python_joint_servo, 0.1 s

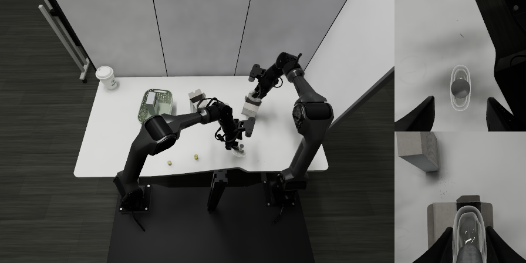R joints 4 112 -97 18 68 -68, 417 -240 173, 16 32 -93, 90 -44 0, 28. L joints -56 121 -93 -26 53 67, 190 -138 115, -18 -42 -89, -93 37 1, 48. Camera -197 49 934, 48 -1 -88, -3 -100 -1
right.servo_j([0.077, 1.946, -1.688, 0.322, 1.187, -1.180])
right.gripper.move(0.028)
left.servo_j([-0.971, 2.116, -1.628, -0.455, 0.918, 1.178])
left.gripper.move(0.048)

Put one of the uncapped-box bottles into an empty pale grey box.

right.servo_j([0.077, 1.950, -1.633, 0.330, 1.128, -1.205])
right.gripper.move(0.017)
left.servo_j([-0.988, 2.180, -1.605, -0.476, 0.826, 1.210])
left.gripper.move(0.042)
